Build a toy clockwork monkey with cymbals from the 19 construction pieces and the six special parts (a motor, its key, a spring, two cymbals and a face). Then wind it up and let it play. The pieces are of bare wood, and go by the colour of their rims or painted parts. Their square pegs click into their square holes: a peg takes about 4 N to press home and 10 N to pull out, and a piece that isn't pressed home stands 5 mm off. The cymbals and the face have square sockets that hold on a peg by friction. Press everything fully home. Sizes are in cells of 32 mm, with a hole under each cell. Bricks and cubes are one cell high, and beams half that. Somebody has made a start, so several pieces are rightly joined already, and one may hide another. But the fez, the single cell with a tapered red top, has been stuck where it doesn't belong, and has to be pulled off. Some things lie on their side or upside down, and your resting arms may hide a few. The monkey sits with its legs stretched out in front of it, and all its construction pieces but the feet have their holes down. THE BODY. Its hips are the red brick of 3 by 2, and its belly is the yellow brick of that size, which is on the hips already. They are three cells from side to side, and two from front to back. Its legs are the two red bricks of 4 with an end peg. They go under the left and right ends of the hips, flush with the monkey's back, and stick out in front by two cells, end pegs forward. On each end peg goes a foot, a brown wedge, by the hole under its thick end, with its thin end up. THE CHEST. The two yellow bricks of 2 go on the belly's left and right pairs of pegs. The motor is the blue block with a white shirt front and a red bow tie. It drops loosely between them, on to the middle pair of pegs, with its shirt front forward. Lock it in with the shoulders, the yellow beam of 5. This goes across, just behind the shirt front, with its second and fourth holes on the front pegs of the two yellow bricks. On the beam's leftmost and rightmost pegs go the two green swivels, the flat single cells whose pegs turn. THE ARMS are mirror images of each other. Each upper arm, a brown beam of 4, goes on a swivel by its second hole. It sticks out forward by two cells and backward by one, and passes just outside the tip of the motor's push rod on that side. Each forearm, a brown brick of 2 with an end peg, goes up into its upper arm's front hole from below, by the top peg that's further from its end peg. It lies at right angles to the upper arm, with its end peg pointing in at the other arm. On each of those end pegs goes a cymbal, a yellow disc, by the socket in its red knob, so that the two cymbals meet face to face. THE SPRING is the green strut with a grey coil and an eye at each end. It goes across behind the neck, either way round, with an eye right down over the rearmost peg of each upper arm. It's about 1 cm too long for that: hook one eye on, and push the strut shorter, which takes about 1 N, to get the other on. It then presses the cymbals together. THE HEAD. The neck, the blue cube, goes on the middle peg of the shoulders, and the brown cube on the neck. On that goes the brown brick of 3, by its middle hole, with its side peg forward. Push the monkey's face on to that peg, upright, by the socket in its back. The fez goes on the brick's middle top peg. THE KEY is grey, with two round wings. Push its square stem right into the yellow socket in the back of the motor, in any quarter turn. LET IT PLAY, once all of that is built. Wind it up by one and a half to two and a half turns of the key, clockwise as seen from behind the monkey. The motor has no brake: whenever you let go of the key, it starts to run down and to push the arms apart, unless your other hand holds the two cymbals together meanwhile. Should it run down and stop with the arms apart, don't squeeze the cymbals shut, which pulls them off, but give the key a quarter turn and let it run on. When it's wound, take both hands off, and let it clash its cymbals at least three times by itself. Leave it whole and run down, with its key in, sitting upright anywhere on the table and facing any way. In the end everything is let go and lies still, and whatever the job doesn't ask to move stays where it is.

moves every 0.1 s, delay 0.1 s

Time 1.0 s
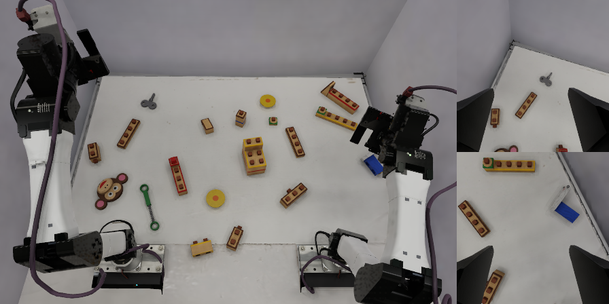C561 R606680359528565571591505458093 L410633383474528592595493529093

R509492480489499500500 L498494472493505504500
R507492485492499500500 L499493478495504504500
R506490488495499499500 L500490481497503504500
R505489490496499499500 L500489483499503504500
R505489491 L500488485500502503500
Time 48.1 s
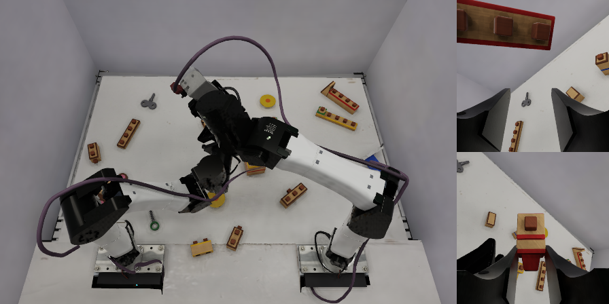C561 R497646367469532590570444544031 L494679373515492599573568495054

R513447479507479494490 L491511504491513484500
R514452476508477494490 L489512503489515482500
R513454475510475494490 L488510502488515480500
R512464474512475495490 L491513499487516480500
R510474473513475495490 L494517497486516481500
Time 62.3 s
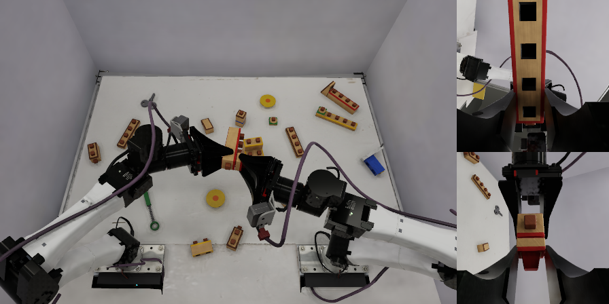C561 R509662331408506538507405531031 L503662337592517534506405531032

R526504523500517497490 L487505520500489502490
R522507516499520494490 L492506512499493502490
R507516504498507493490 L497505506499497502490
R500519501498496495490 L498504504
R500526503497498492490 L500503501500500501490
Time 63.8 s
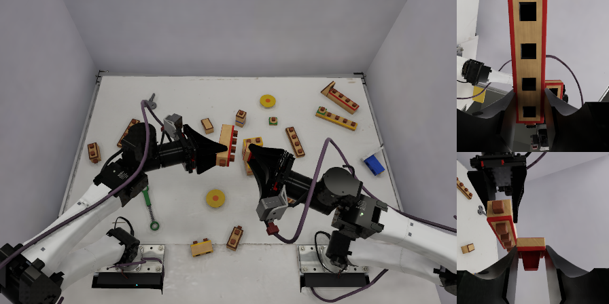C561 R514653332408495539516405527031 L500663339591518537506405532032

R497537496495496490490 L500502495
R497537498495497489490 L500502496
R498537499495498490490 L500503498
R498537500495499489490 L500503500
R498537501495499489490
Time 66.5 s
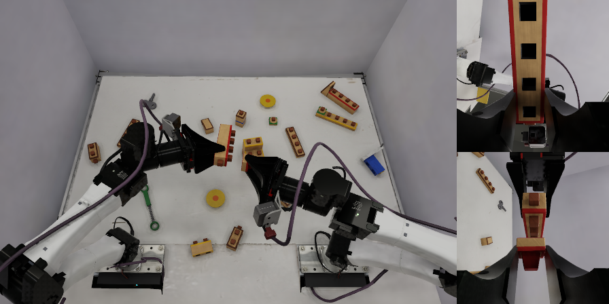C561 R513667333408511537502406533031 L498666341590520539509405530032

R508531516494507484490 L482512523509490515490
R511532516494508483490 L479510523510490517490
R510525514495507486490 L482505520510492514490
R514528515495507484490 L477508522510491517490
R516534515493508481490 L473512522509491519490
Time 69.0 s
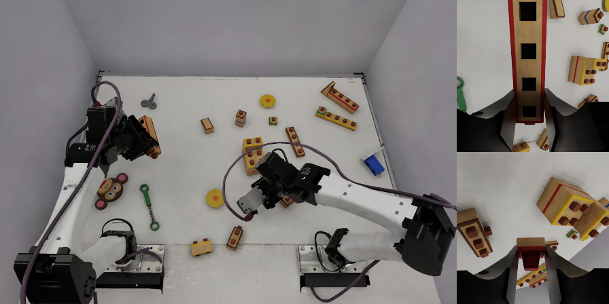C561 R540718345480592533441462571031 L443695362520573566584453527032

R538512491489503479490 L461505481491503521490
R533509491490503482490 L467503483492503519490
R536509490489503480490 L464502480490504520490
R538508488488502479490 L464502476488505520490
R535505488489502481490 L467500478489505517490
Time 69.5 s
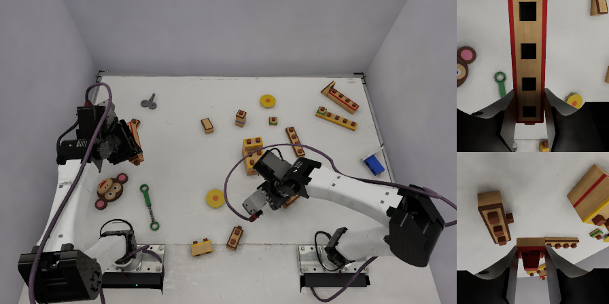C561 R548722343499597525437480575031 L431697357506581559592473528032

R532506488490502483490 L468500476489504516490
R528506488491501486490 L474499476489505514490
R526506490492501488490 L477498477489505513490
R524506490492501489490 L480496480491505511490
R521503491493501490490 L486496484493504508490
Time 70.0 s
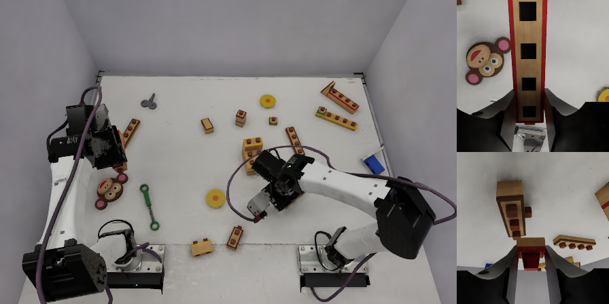C561 R553725343509598519436491576031 L422699352497586551596488527032

R519506490494501492490 L489495486494503507490
R518508490494501493490 L491494487494502506490
R517510491495501494490 L491494488495502505490
R517512490495501493490 L491494488495501505490
R517514489495501493490 L491494488495501505490
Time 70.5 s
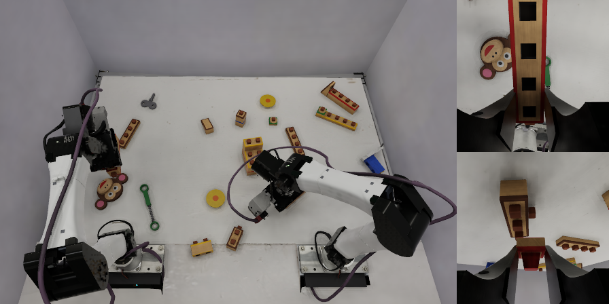C561 R554726342512598518436494577031 L418699349493588547597495524032

R516514490495501494490 L492494488495502505490
R516512490495501494490 L493493489495501504490
R515509491495501495490 L495494491496501503490
R515506491495501495490 L496494492497501503490
R515505490495501494490 L498494493497501502490
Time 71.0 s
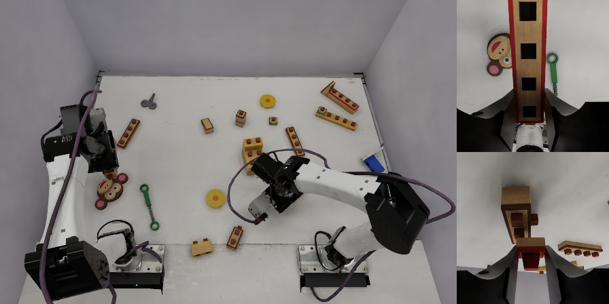C561 R554729343512598518436494576031 L417699348491589545597498523032

R516505489495501494490 L498494493497500502490
R517505489495501494490 L498494493497500502490
R515504490495501495490 L498494494
R512502493496501496490 L499497495
R507500495498501497490 L500499497
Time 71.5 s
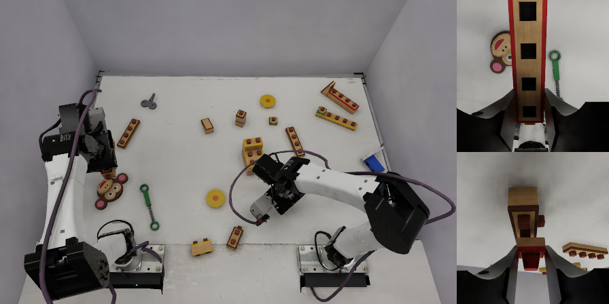C561 R557730341515598515437498577031 L416697347490590543597500523032

R504500496
R502500498
hold
hold
hold
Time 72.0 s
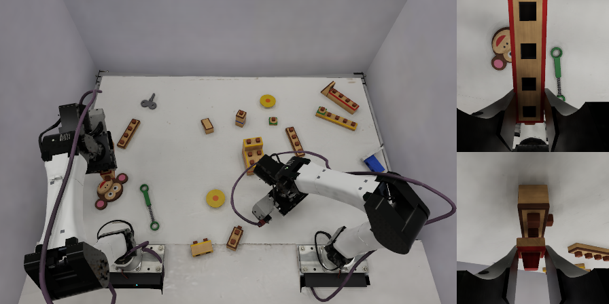C561 R558730340517598514437500577031 L416698346490590542597501523032

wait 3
R498500501
R497501502501500502490
R497501503
R496502503502501502490
R496501503502500502490
R496501503
R497501503
R497500503
R497500502
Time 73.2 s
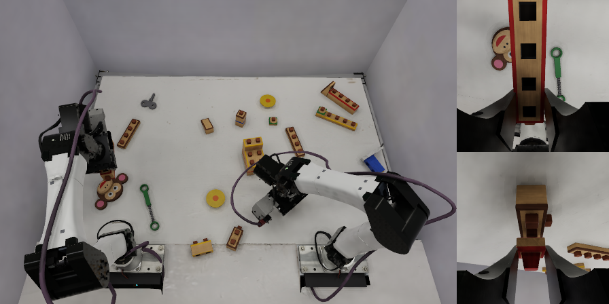C561 R558731341517598515437499577031 L416698346490590542597501523032

hold
hold
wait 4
R501503499499500499490
R502505498498500498490
R502506498497500498490
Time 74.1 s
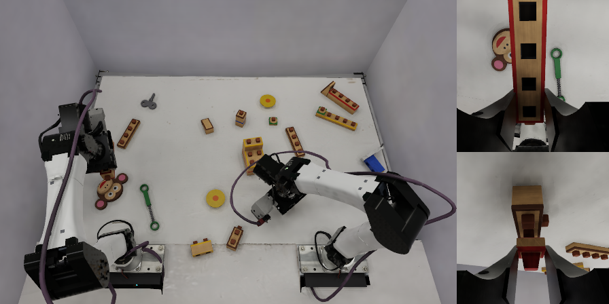C561 R557731341516598515437498578031 L416698346489590542597501523032

R503506498497500498490
R502506498498500498490
R501506498498500498490
R501507497497500498490
R502506497497500498490
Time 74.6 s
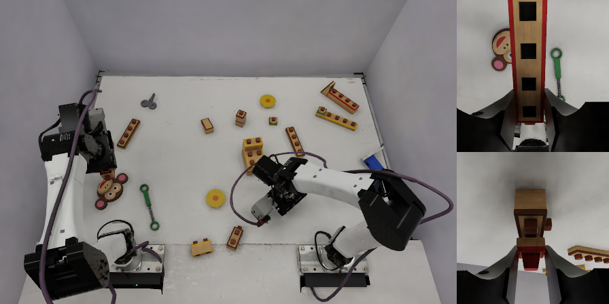C561 R558733341519597513437502578031 L416698346489590542597501523032

R502504497497500499490
R501503497
R502503497
R501503496
R501503496
R501502496
R501502497
R502501497
R502501497
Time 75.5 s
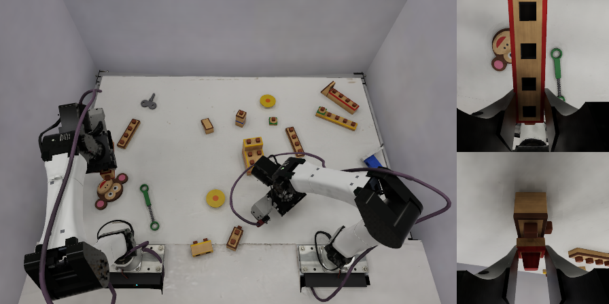C561 R558733341519597513437502578031 L416698346489590542597501523032

R502501497
R502501497
R502501497
R502501497
R502500498
R502500498
R502501498
R501500498
R500504497499500501490
R499507497500500504490
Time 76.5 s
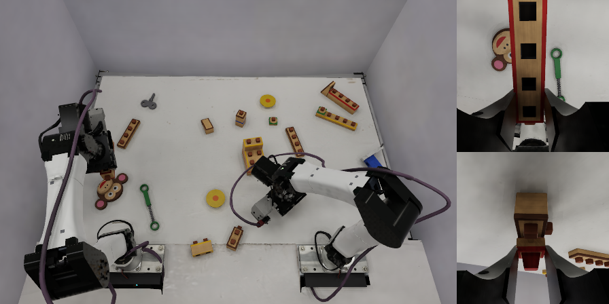C561 R558734341520597512437503577031 L416698346489590542597501523032

R498507497500500504490
R498508496499501504490
R497507495499501504490
R497507495498501504490
R497507495498501504490
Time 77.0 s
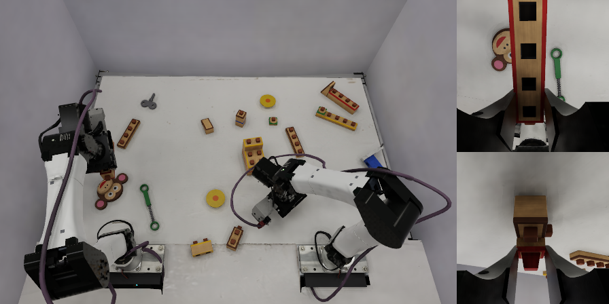C561 R558734340519597512436503577031 L416698346489590542597501523032

R496507496498501504490
R497507496498501504490
R497505498500501503490
R498503500501501502490
R498501502502501502490
R498500503503500502490
R498500503503500502490
R498500503503500502490
R498500503503501502490
R498500503503501502490
R498500503502501502490
R498500503
R498500503
R498500503
R498500503
R498500503
R498500503
R498500503
R498500503
R498500503502500501514
R498500503502500501514
R498500503502500501513
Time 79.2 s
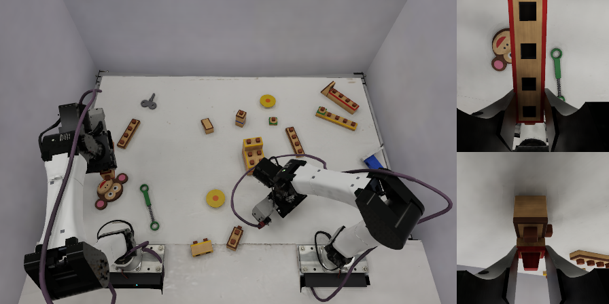C561 R559735339519597512436503577042 L416698346489590542597501523032

R495497506503500502500
R493496508504500503500
R494496508503500502500
R495496507503500502500
R495485504
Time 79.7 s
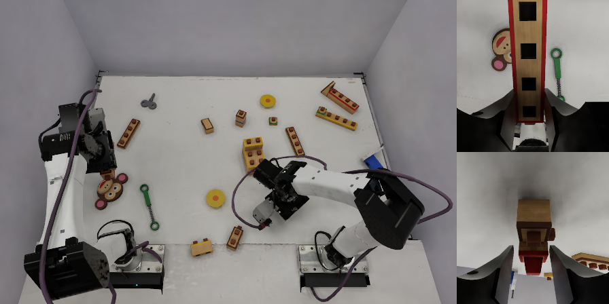C561 R559736339519597512436502577044 L416698346489590542597501523032

R493475503
R493464500501503502500
R495459495499505502500
R500470490496512503500
R504482486493518504500
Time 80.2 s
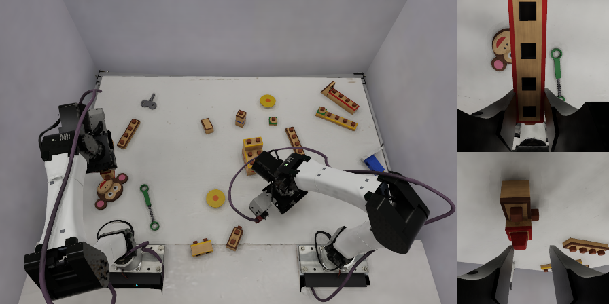C561 R555725342514598515440496580044 L416698346489590542597501523032

R505493483491523505500
R504496484490526506500
R501496486491527506514
R498497486490527507514
R497497486490527506510
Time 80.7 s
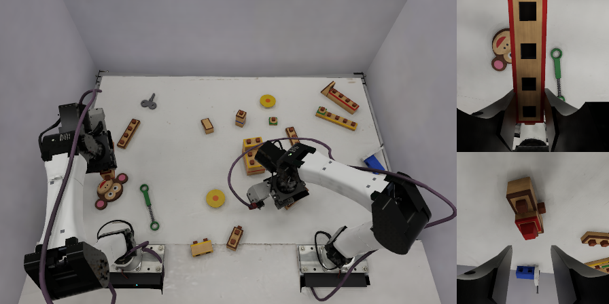C561 R556723339509599506461498592052 L416698346489590542597501523032

R496497486489527506500
R494496486489527506500
R493496486489527506500
R492495486489527506500
R492494487489527506500
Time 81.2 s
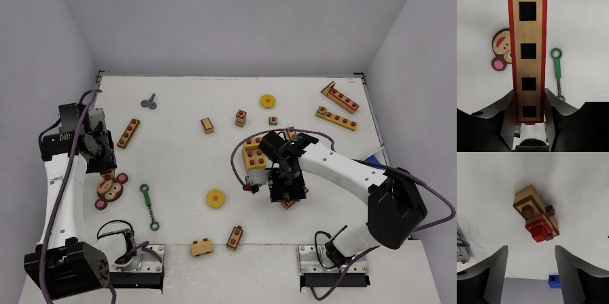C561 R554721337500600494494506600057 L416698346489590542597501523032

R491492487488527506500
R490492488488527506500
R489491488487527506500
R488490488487527505500
R487489489486527505500
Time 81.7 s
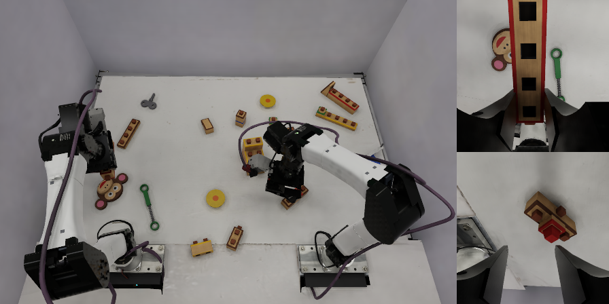C561 R551719335490599486524516596057 L416698346489590542597501523032

R487488489486527505500
R487488490485527505500 L504501508503503500490
R486487490485527505500 L508502516505506499490
R486486491485526505500 L513504529510510499490
R485485492485525505500 L519506540513514499490
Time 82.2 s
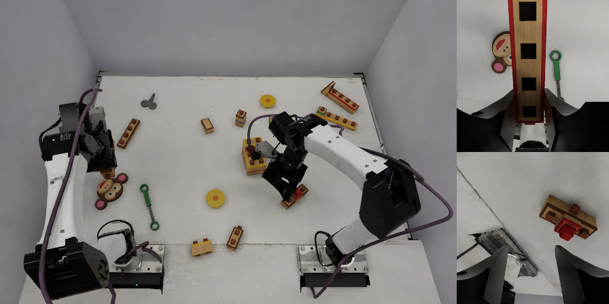C561 R548715334481596480548527583057 L417697348490589545598500522032

R488488493488519505500 L517507534511513499490
R487487494487519505500 L520508536512516498490
R486486494486520505500 L522507538515517498490
R488488496488517504500 L519507530512515499490
R487486497488518504500 L524506531514517499490
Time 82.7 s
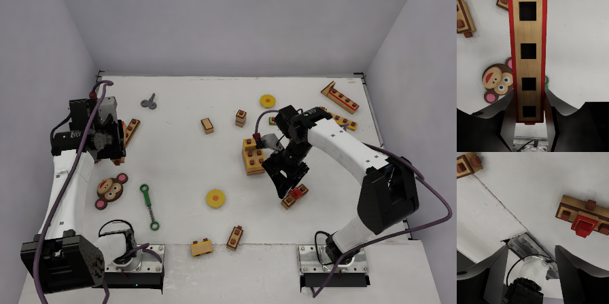C561 R544711335470592475566539564057 L423699361499581559600497506032

R487485497486520504500 L526504532515518498490
R485481499484523505500 L532503533518521498490
R485480500483524505500 L535502532519523497490
R484479500482524506500 L538499529520524497490
R484478500482524506500 L539495526522524497490
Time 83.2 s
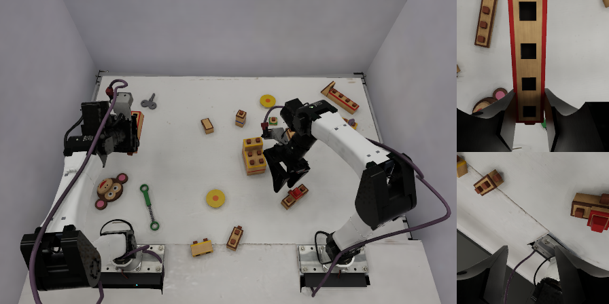C561 R541707336461588473577547543057 L431700370512571569599495488032

R484477502481524506500 L541493521522524497490
R484476503481525506500 L543491516523524497490
R484475505480524506500 L544486511523524496490
R485474506480524507500 L544482507525524496490
R485473507480524507500 L545479502525524495490
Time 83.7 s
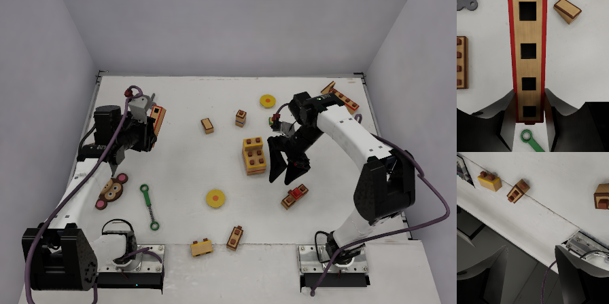C561 R538701339449581472582556512057 L443701375533557576593495463032

R486473508479524507500 L547479498525524495490
R486472509479523507500 L549479493525524495490
R487471511478523508500 L550478491525524495490
R488471512478522508500 L550477488525524494490
R489470512478522509500 L550476486525523494490
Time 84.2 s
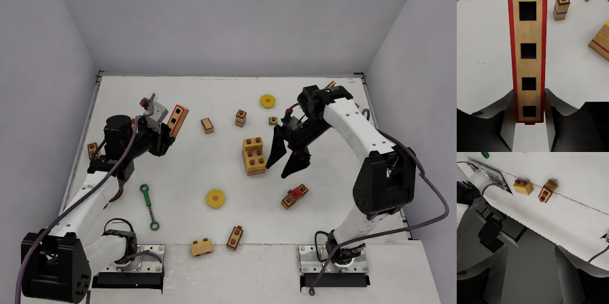C561 R535693344436572474577559475057 L461698374557535574579501439032

R490476508482516507500 L537479489520517495490
R491476509483515507500 L537479487520517495490
R492476511482516508500 L538478486520516494490
R493478510484514507500 L534482486517515495490
R495477512483515508500 L539483485517515495490
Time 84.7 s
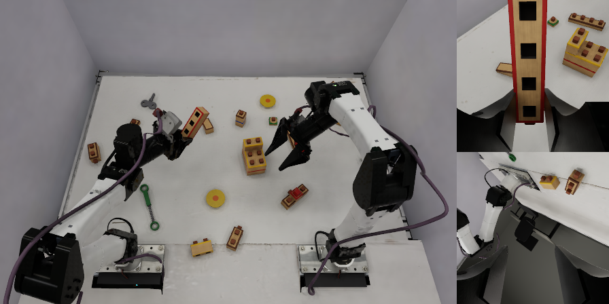C561 R534687348428565476568557454057 L474693371571520568568508427032

R494476512482515508500 L540484486517515494490
R495477512484513508500 L537489487515513495490
R496476513483514508500 L538490486515513494490
R496475514483514508500 L538485487517513493490
R496476513483513508500 L537484488517512493490
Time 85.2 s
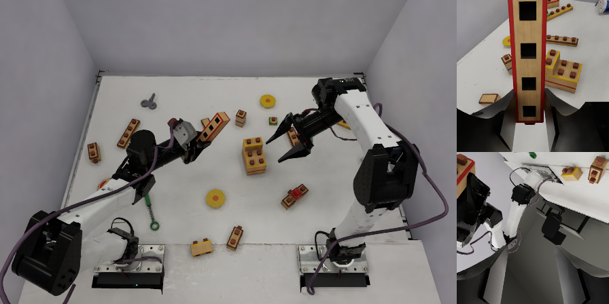C561 R534681354421558479555552434057 L490690367583506555554516417032

R498476514483513509500 L539484487517512493490
R498476515482513509500 L539482487517512493490
R499477515482513509500 L538481487517512493490
R497479513484512509500 L536478489517511492490
R495482510486510508500 L532472492518510491490
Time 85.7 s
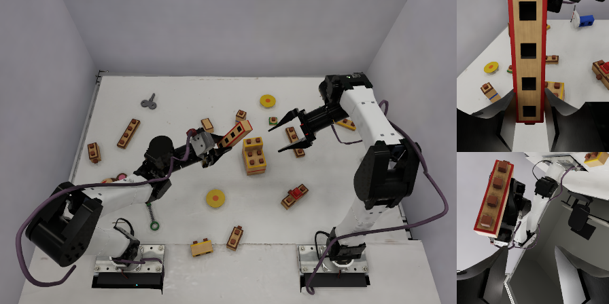C561 R534676359415551483542544420057 L505691363591497542542522412032

R494484508488508508500 L529469493518509491490
R495486507490507507500 L524471492516508492490
R495488506493505506500 L517475492514506493490
R493492504495504506500 L514479493512505494490
R490494502497502505500 L511482494510504495490
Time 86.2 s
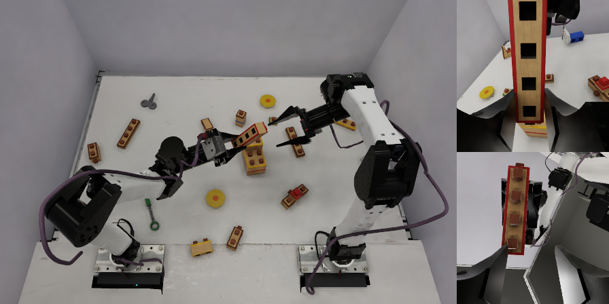C561 R533674361413547485535537414057 L513686362593487534536530412032

R488496500498501505500 L511484494509504496490
R487497498498501505500 L511485493509504496490
R486498495498500505500 L510486494509504496490
R486496494498500505500 L510488494508504496490
R488492494500500505500 L508488494507503496490
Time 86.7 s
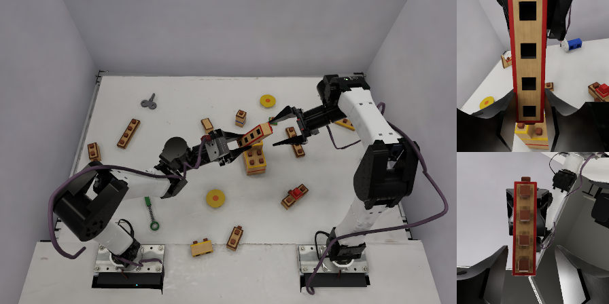C561 R531677362413547485534535413057 L517685361594484530534533412032

R491490494500500505500 L506488494507503497490
R493489494500500505500 L504488494506502497490
R494489494499500505500 L503488496506502497490
R494490493499499505500 L502490496505501498490
R494490492499499505500 L502490496505501498490
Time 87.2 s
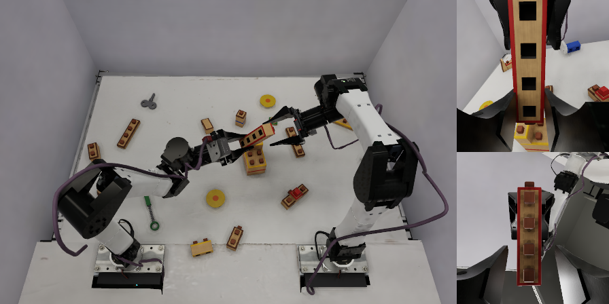C561 R530676362412546486533536412057 L518684361594482529533534412032

R495491493500499504500 L502492496505501498490
R497493496500500503500 L501493498504501498490
R499496499 L500495499
hold
hold
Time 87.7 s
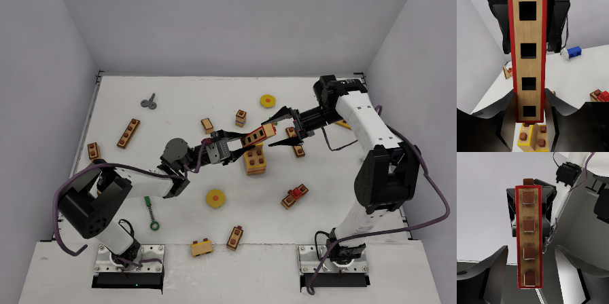C561 R528674360411543486532536412057 L519681360594478526533538413032

R501502501 L500503501
L500503501
L500503501
L500502501
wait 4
R496504507502502501500
R491507512505505502500
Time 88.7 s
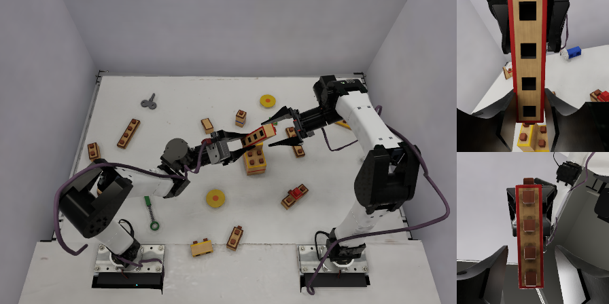C561 R528674361411543486531536412057 L519682360594479526533538413032

R487509509504504501500
R484505503503503501500
R487497501503501501500
R489497500
R490498500
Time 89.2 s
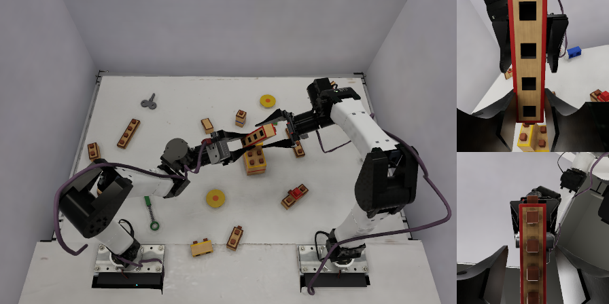C561 R524678362410542489529538412057 L519682360594479526533538413032

R492499498
R491498497
R492498497
R492498497
R492499496501500500500
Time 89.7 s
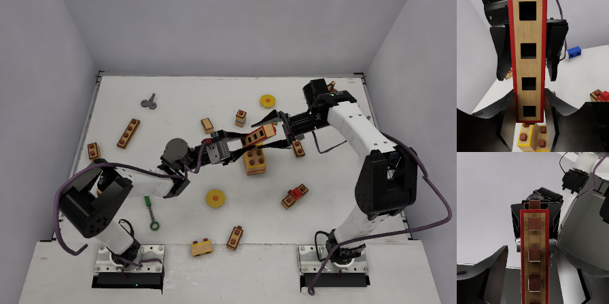C561 R521679361410542489528537412057 L519682360594479526533538413032

R493499495500499499500
R495499496500500499484
R497499497501500499484
R498499498501500499489
R499498498
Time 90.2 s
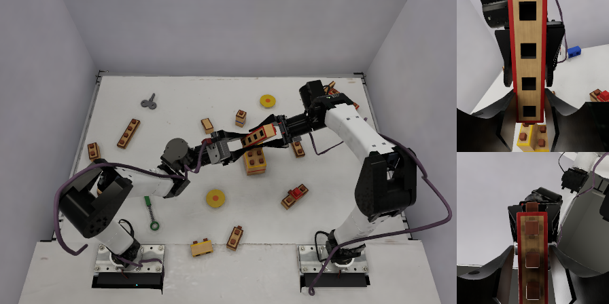C561 R520679361410542488529536411042 L519682360594479526532537413032

R499498498
R499497498
R499498498
R499498499
R500500500501501499460
R500501501500501499460
R500502502500501500469
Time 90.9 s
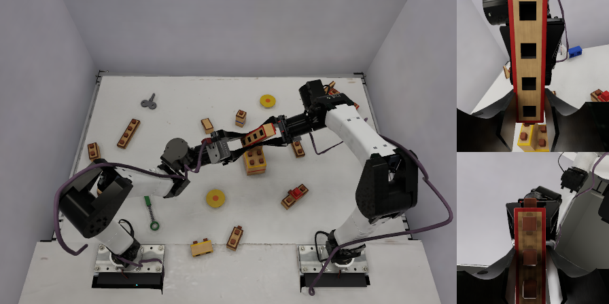C561 R519678360410542488529537412032 L519682360594479527533537413032

R500502502500501500469
R500502502500500500469
R500501502
R500501502
R500501502
R500501502
R500501502
R500501502
R500501502
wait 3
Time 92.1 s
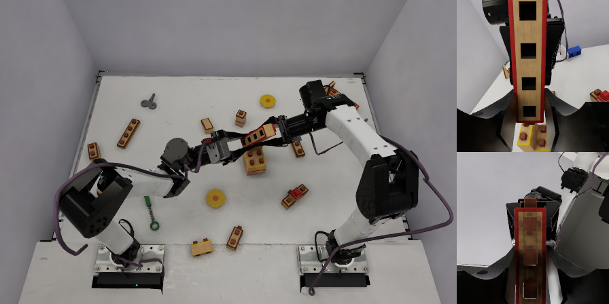C561 R519678360410542488529537412032 L519682360594479526533537413032

hold
hold
hold
hold
L500499499500500500514
L500499499500500500514
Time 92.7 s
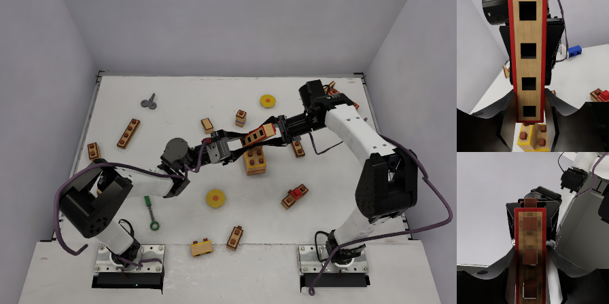C561 R519679360410542488529537412032 L519682360594479527533537413032

L500499499500500500514
R500498499
R500496498
R500495498
R500496498
R500496498 L494501499
R500496498 L487502498
R500496498 L481503497
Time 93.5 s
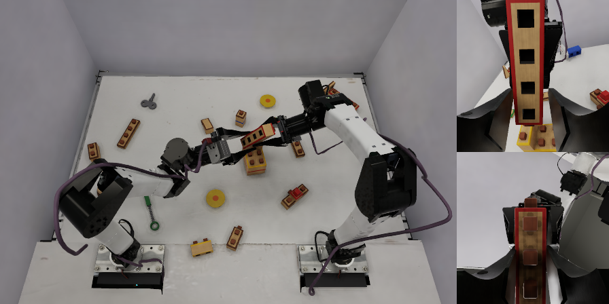C561 R519680361411543488529537412032 L519682360594479526532537413045

R500496498 L478505495
R500496498 L477506495
R500496498 L481506495
R500496498 L484506495
R500496498 L485506496
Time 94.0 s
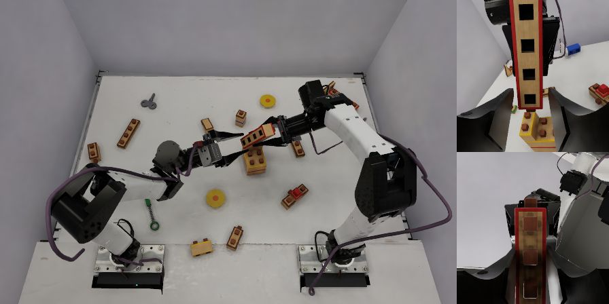C561 R519680361411543488529537412032 L513682358594479526532539414045

R500497498 L485506496
R500498499 L485507497
L486506497
L489506498
L491506498
